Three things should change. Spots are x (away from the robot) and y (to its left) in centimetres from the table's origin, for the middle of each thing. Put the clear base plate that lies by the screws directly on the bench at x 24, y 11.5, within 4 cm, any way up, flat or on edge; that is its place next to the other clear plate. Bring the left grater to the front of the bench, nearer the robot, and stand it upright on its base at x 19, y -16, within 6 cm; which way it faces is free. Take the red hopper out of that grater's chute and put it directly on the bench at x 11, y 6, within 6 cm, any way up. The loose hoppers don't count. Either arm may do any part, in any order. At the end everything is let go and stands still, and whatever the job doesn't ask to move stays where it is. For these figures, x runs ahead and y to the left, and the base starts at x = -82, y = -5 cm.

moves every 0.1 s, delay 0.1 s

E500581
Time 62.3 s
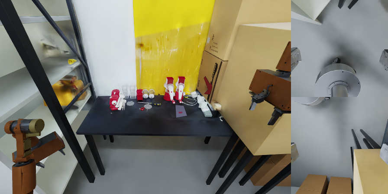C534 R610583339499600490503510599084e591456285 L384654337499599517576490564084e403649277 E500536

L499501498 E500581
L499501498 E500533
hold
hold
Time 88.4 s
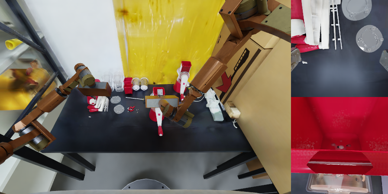C550 R518641369497564577600501503084e564527335 L431654377501597523600500494084e375621309 E500550

R500496501494500500500
R500491502488500500500
R501484504483501500500
R501481504478502500500
R500482505482502501500
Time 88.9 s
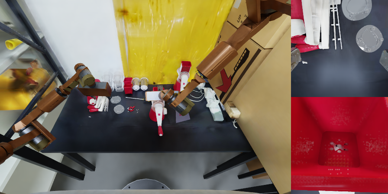C550 R519638369499579561600499503084e573517336 L431654377501597523600500494084e375621309 E500550

R499486504486501501500
R500493502492501500500
hold
hold
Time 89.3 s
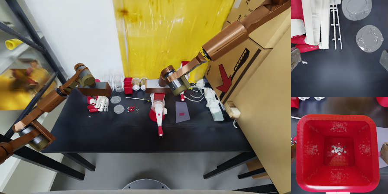C550 R519633371499588547600500502084e580510335 L431654377501597523600500494084e375621309 E500550

hold
hold
R499499500500498500500
R498497501500496500500
R499498500500498500475
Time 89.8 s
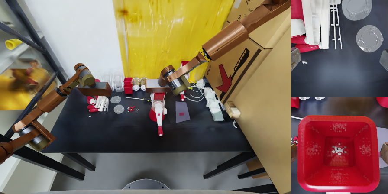C550 R519633371499588547600500503084e580510335 L431654377501597523600500494084e375621309 E500550

R500499500500500500475
R499500500500500500493
R500500500500499500495
R500500500500499500495
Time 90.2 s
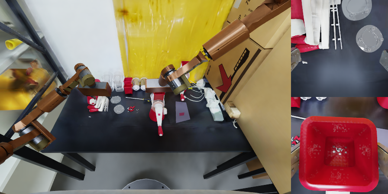C550 R519632371498588547600500504064e580509335 L431654377501597523600500494084e375621309 E500550

R500499501501500500495
R500487500500500500505
R500474500
R500464501
R500460501
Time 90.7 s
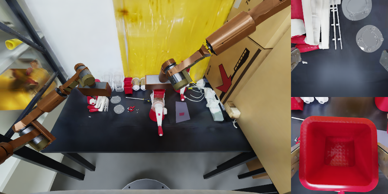C550 R518625371498588547600500504064e582504333 L431654377501597523600500494084e375621309 E500550

R500463501
R500468501e505474486
R500482501e501483490
R500494501
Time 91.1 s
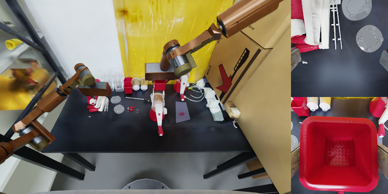C550 R518610371498588547600500504064e585494329 L431654377501597523600500494084e375621309 E500550

hold
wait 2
R487500494502496501490
R474500488503493501490
R462501481503490501490
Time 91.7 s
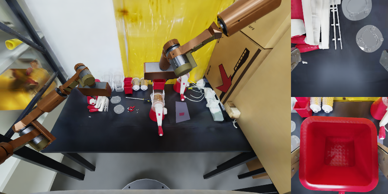C550 R515610370496587548600500507064e583493327 L431654377501597523600500494084e375621309 E500550

R452500478504487501490
R450506477504486501490
R451513476504485502490e465509491
R457524479504486502490e466518496
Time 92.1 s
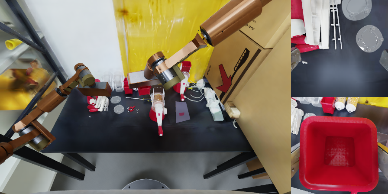C550 R495611360484584551596502527064e571496325 L431654377501597523600500494084e375621309 E500550

R463535482505487501490
R469544484504488501490
R475549486503489501490
R478551488503489501490
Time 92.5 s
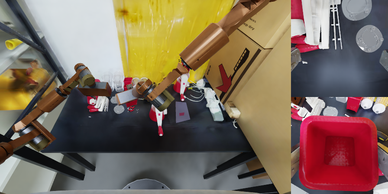C550 R479627353472580553589502545064e558509326 L431654377501597523600500494084e375621309 E500550

R478551489503489500490e490558513
R478552488503489500490e494563513
R480553488502490501490
R485553490501493501490
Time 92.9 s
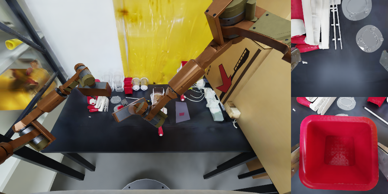C550 R469648349463577551581500559064e553532330 L431654377501597523600500494084e375621309 E500550

R490553494501496501490
R495540497e506551503
R499528497e512541504
R501520498
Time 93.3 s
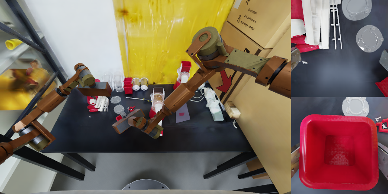C550 R465668346459576550577500564064e552553331 L431654377501597523600500494084e375621309 E500550

R501515499
R501508500
R500502500e505508502
Re505506502
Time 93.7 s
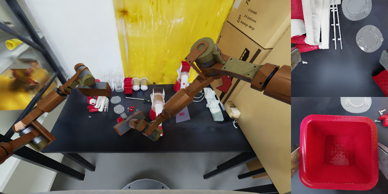C550 R466672347459576550577500564064e553559331 L431654377501597523600500494084e375621309 E500550

hold
hold
hold
R500499500500500500521
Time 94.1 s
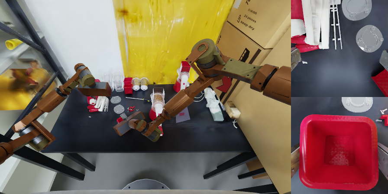C550 R466672347459576550577500564064e554561331 L431654377501597523600500494084e375621309 E500550

R500499500500500500521
R500500500500500500507
hold
hold
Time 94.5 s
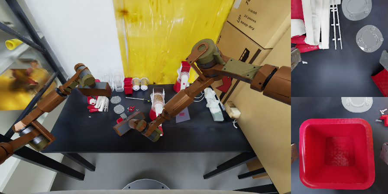C550 R466672347459576550577500564084e554561331 L431654377501597523600500494084e375621309 E500550

hold
R504489496
R508478491
R511466486
R514457483e514471509
R512462487e514478508
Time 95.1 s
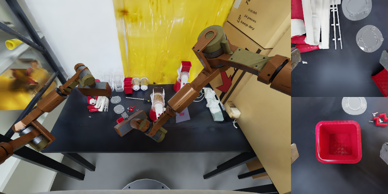C550 R470661341459576550577500564084e557552333 L431654377501597523600500494084e375621309 E500550

R509472490
R505486494
R501496499
hold
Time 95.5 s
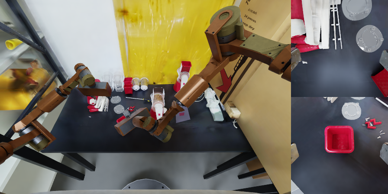C550 R473651338458576550577500564084e560545335 L431654377501597523600500494084e375621309 E500550

hold
hold
hold
hold
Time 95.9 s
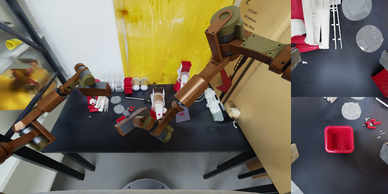C550 R473651338459576550577500564084e560545335 L431654377501597523600500494084e375621309 E500550

hold
hold
hold
hold
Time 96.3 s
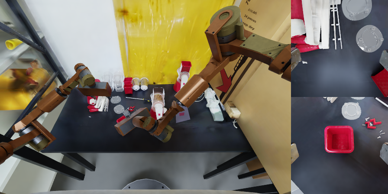C550 R473651338459576550577500564084e560545335 L431654377501597523600500494084e375621309 E500550

hold
hold
hold
hold
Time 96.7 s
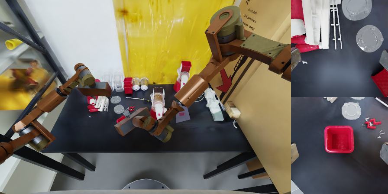C550 R473651338459576550577500564084e560545335 L431654377501597523600500494084e375621309 E500550

done
